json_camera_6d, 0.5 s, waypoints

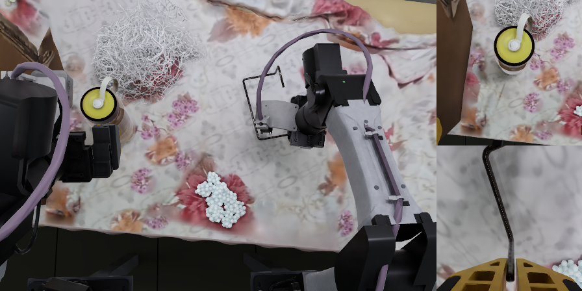R 163 -31 788, -9 19 98, 11 -97 19, 5. L -209 -13 528, -6 -31 95, 100 -1 6, 94. Camera 851, 7 -19 -98
{"right": {"position": [0.163, -0.031, 0.788], "rotation": [-0.990, -0.127, -0.062, 0.112, -0.975, 0.194], "gripper": 0.005}, "left": {"position": [-0.209, -0.013, 0.528], "rotation": [0.007, -0.951, -0.309, 0.998, -0.012, 0.060], "gripper": 0.094}}

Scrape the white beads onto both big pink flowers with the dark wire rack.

{"right": {"position": [0.142, -0.022, 0.793], "rotation": [-0.987, -0.149, -0.059, 0.134, -0.968, 0.211], "gripper": 0.000}, "left": {"position": [-0.209, -0.013, 0.528], "rotation": [0.007, -0.951, -0.309, 0.998, -0.012, 0.060], "gripper": 0.094}}
